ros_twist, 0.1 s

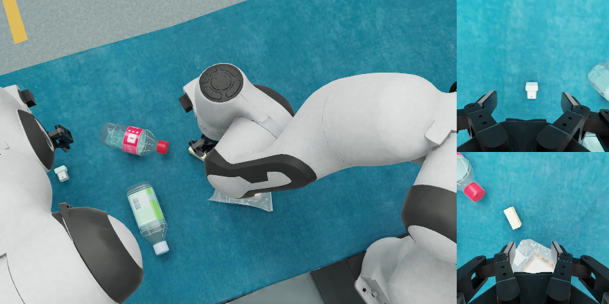R 389 -9 105, 2 2 -100, 16 -99 -2, 50. L 514 347 103, 1 0 -100, -1 -100 0, 85. Camera 60 100 1191, 27 -10 -96, -39 -92 -1

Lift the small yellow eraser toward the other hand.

right_twist: {linear: {x: 0.032, y: 0.057, z: -0.005}, angular: {x: 0.00, y: -0.01, z: 0.50}}
right_gripper: {position: 0.050}
left_twist: {linear: {x: 0.003, y: 0.004, z: -0.005}, angular: {x: 0.01, y: -0.02, z: 0.00}}
left_gripper: {position: 0.085}
